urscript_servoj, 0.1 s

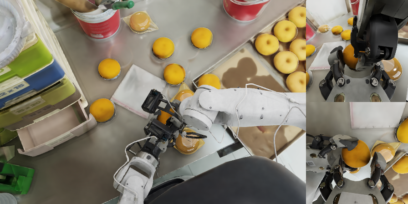R joints -29 -40 13 -114 -24 27 67, 366 -122 75, 22 23 -95, 60 -80 -5, 90. L joints 92 -91 -58 -91 106 -22 -2, 365 -115 75, 58 -78 -22, -81 -57 -11, 77. Camera 197 23 1001, 26 -12 -96, -42 -91 0
servoj([-0.5015, -0.7029, 0.2291, -1.9929, -0.4124, 0.4680, 1.1714]) # right
rq_move(63) # right
servoj([1.6004, -1.5894, -1.0166, -1.5942, 1.8445, -0.3846, -0.0268]) # left
rq_move(91) # left

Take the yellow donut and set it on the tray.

servoj([-0.4934, -0.7161, 0.2037, -1.9778, -0.4109, 0.4711, 1.1553]) # right
rq_move(64) # right
rq_move(96) # left
